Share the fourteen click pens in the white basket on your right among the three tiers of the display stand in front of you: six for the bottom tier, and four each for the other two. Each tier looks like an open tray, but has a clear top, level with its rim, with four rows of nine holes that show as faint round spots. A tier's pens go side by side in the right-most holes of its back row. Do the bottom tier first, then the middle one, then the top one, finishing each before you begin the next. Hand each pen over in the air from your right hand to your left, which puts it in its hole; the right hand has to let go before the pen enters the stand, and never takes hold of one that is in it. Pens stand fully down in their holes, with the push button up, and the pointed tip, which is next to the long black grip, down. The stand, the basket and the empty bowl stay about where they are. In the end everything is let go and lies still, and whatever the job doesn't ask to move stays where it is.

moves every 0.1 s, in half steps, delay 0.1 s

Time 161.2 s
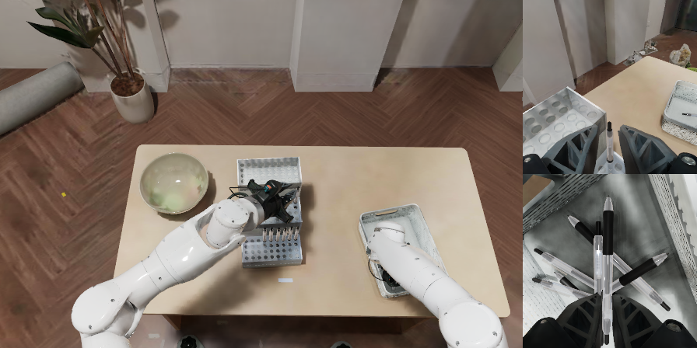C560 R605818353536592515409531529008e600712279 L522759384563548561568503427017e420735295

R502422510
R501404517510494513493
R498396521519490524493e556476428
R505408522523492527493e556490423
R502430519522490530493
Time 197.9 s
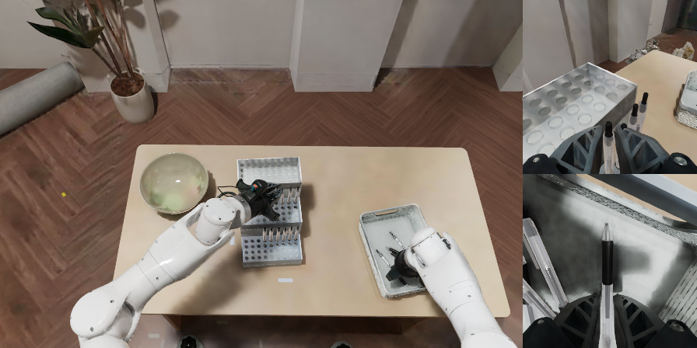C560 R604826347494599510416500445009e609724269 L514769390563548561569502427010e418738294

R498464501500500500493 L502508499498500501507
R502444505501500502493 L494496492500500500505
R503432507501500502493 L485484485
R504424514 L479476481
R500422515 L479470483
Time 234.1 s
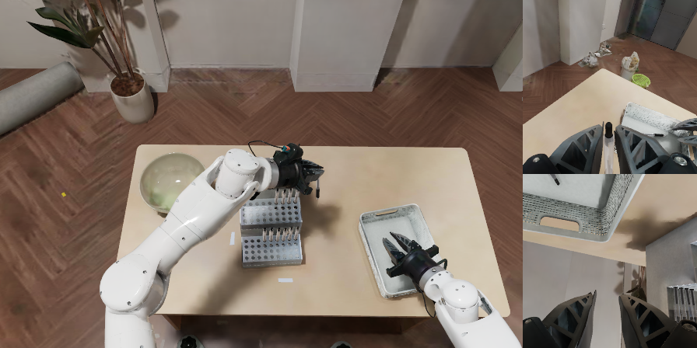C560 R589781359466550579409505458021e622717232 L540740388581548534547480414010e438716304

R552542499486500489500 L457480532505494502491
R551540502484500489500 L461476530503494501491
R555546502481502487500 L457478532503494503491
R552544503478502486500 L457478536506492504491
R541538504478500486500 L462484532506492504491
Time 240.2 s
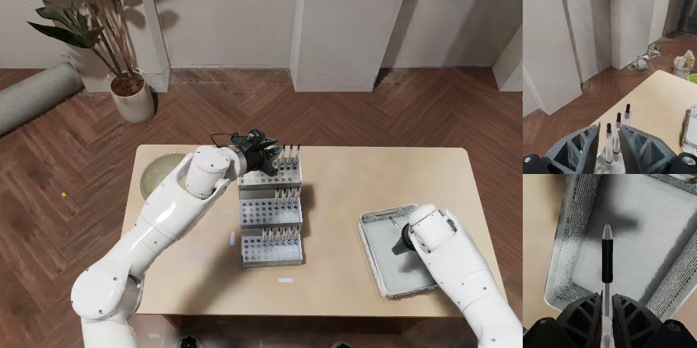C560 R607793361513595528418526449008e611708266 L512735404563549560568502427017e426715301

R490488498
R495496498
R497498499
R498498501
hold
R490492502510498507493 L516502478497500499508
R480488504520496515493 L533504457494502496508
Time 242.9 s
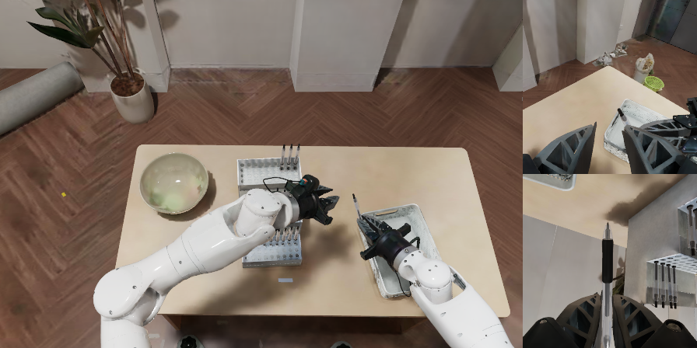C560 R568770368457544579414508449008e620715244 L547744371574549545560482422024e433726302

R472488501513496514493 L512504493496504495500
R476494500510496513493 L510504493496502495500e501494502
R484498498507496512493 L509504496497502497500e503492501
R487494501509496511493 L507504497
R489496500509496511493 L507502497497502499500
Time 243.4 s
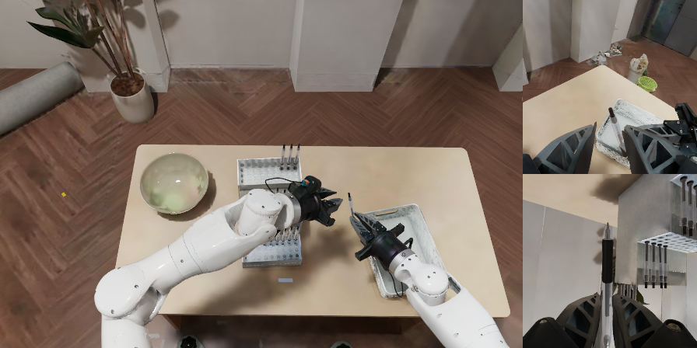C560 R562767369450530581416504447008e620716245 L549745370576549542558478421024e433726303

R488498499506496508493 L508502494
R493498499506496508493 L508502494497502497500
R493492499510496513493 L510504493
R496494500510496513493 L512504493497502497500
R497502497505496507493 L508502494
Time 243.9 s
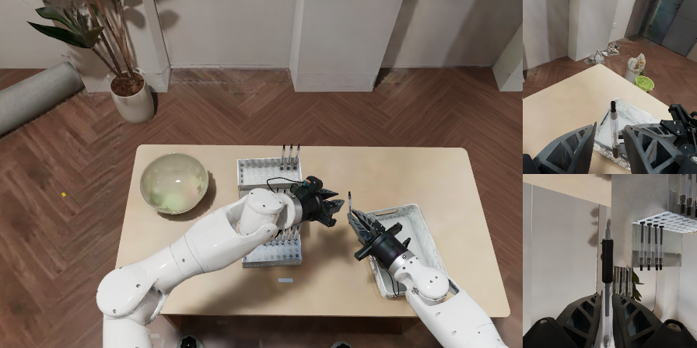C560 R560763369445517581417501444008e619717247 L551745369577549540556476421024e434726303

R499506498 L505500496
hold
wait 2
L519508505
L536516513
L540522515499502498500
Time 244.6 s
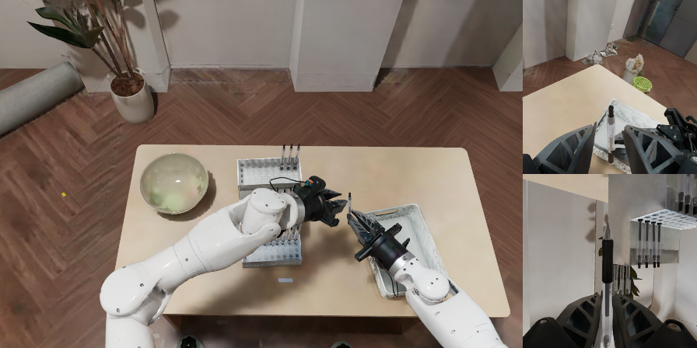C560 R560764369443515581418500443008e619718247 L554746370578548540556475421024e436726303

L533522516
L524518514
L519514509
L509508505502500499476
L502502499502500499476
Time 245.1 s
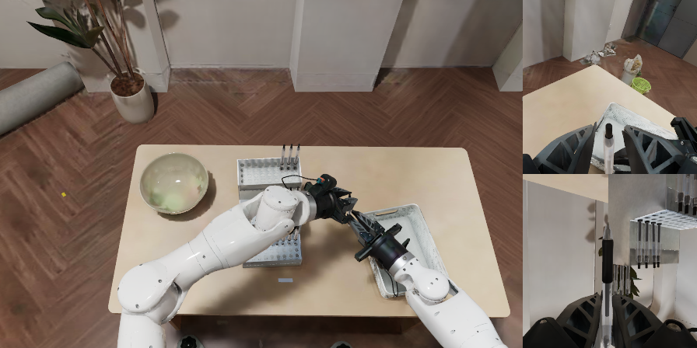C560 R560764369443515581418500443008e619718247 L560750373579547539555474421018e444727304

L499502498500500500489
L499502498500500500491
R502498499500500500514 L499502498500500500491
R502498499500500500514 L499502498500500500491
R510496487500500500511
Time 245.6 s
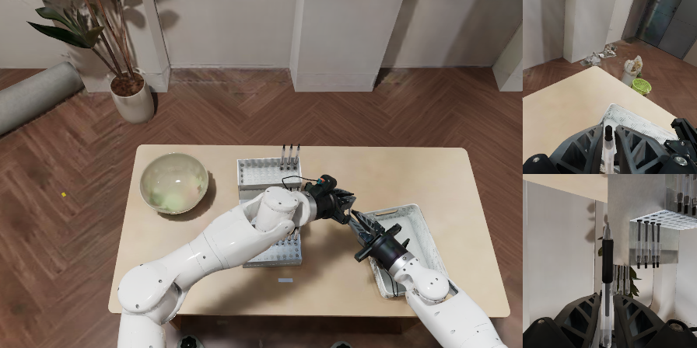C560 R560764369443515581418500443015e619718247 L560750373579547539555474421010e443727304

R517494475
R528494468 L479492516501498502491
R530494465 L457484532503496503491
R530494469 L442472543506496504491
R528494475 L440468542506498504491
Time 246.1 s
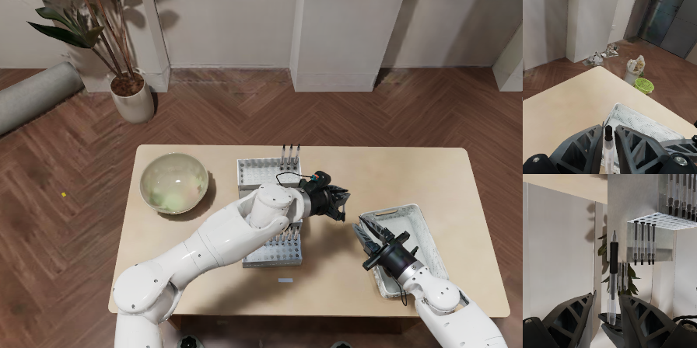C560 R565763362443515581418500442021e621717240 L555748376578548540556475421010e441726304

R525496478 L443468540505496502491e477488497
R523496479 L443468540505496502491e479490496
R522498481 L444466538
R521498484 L439464540503496503491
R521498484 L439464540505496502491
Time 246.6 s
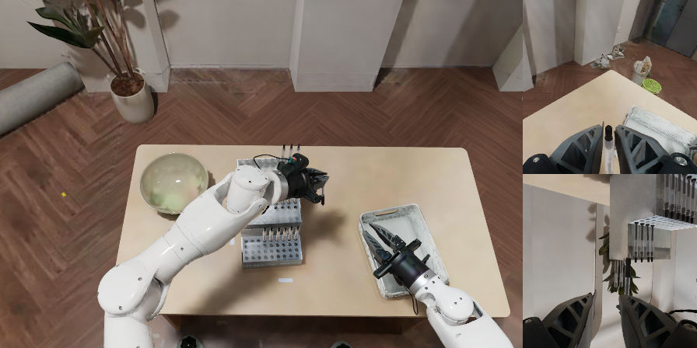C560 R570762357443515581418500442021e622717233 L541742385576548543558479421010e435722304

R521498484 L441464539505496502491
R519498487 L451474533503496503491
R519498489 L455474533506496504491
R521498489 L452476534506496504491
R524498490 L451478537506496504491
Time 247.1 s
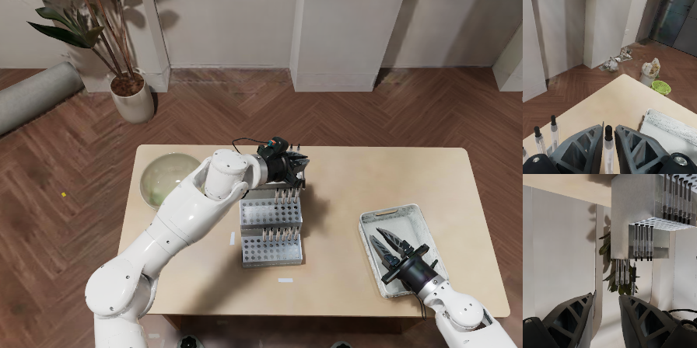C560 R574761354443515581418500442021e622717229 L529735393574548547560484422010e431717303

R522498490 L455480533506496504491
R520498491 L463484530506496504491
R520498491 L467488530506496504491
R517498495 L473492527504496505491
R515496495 L477494523504496505491
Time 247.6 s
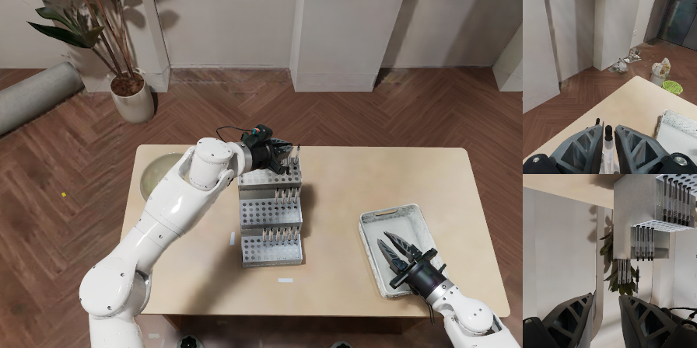C560 R579762351443515581418500442021e622717226 L519731401571548551563489423010e430714303

R514496496 L487496519506496504491
R515496495 L488498518506498504491
R514496496 L491500515506498504491
R514496498 L491500515506496504491
R514496498 L493504514504496505491
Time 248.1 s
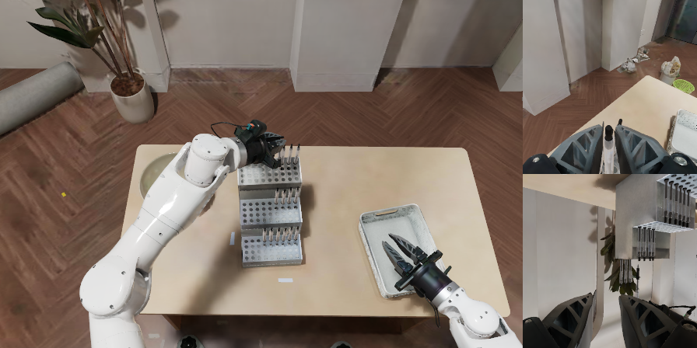C560 R582761350443515581418500442021e622717224 L515731405568548555565494424010e431713303

R514496498 L495506513504498505491
R514496498 L497504512506498504491
R514496498 L499504512506496504491
R508496499 L501504508
R508496499 L504508505502500504491
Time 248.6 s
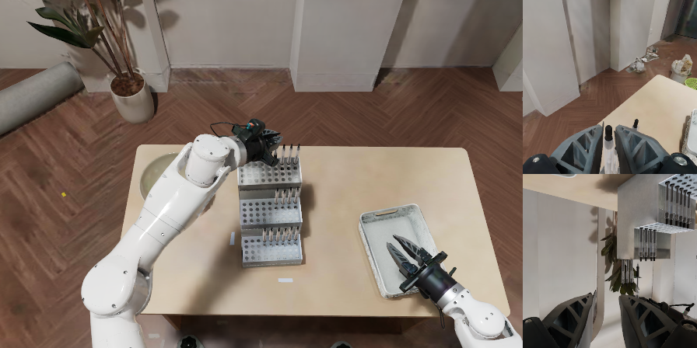C560 R584762349443516581418500442021e622717223 L513733408564548559568500427010e431713303

R510496498 L501508508503498503491
R510496498 L501504506
R506496499 L503502501
R503496501
R503496501
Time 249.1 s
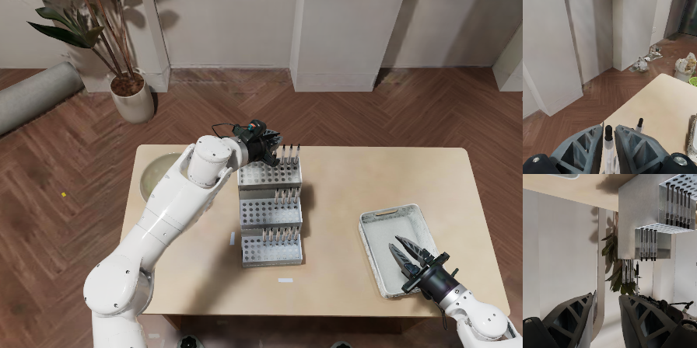C560 R585761348443515581418500442021e622717223 L513734409563548561569502427010e432713303

R503496501
R503496501
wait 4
L503506501
L505510502499500503491
L503516503
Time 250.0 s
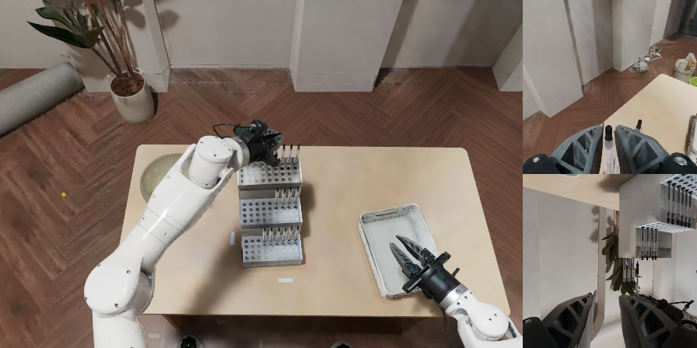C560 R586761349443515581418500442021e622717223 L514734410563548561568502427010e432713303

L499518503
L496522502
L496528502
L496532502
L495536502
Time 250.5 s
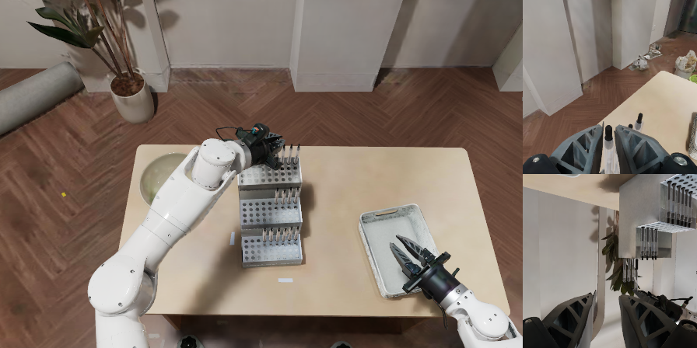C560 R586761349443515581418500442021e622717223 L515739410563549561568502427010e433715303

L496538500
L496536500
L495526502
L495518502
L495512502500500500514
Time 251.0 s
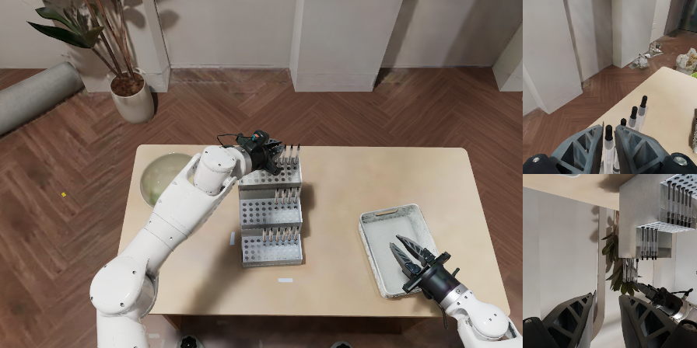C560 R586761349443515581418500442021e622717223 L515745410563549560568502427010e433718303

L496508500500500500507
L489498494
L484488489
L478476486
L477466482
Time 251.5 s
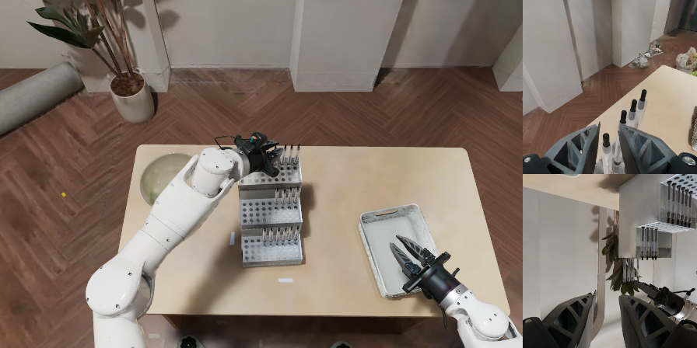C560 R586761349443515581418500442021e622717223 L513745408563549560568502427017e430718302

L468456477
L463450470
L456444465
L452444460e445496474
L455454463e452498475
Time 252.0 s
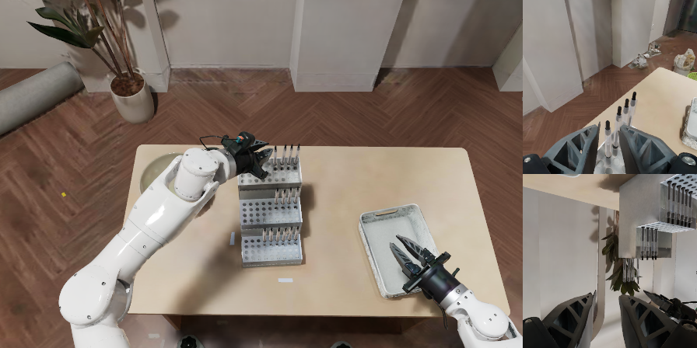C560 R586761349443515581418500442021e622717223 L505734401563549560568502427017e420715298

L462468469
L479486483
L492492497
hold
hold
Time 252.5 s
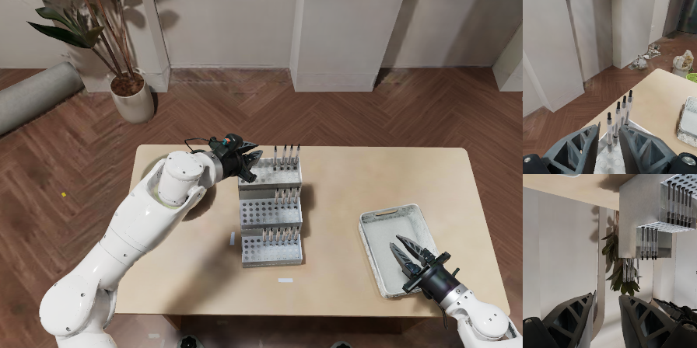C560 R586761349443515581418500442021e622717223 L499729396563549561568503427017e413715295

hold
hold
hold
hold
hold
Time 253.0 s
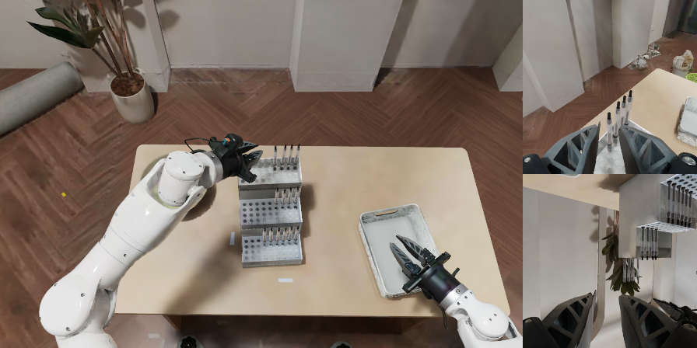C560 R586761349443515581418500442021e622717223 L499729396563549560568502427017e413715295

hold
hold
hold
hold
hold
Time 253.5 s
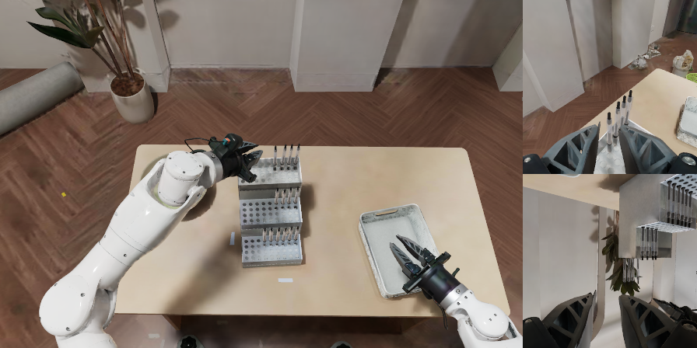C560 R586761349443515581418500442021e622717223 L499729396563549560568502427017e413715295

done
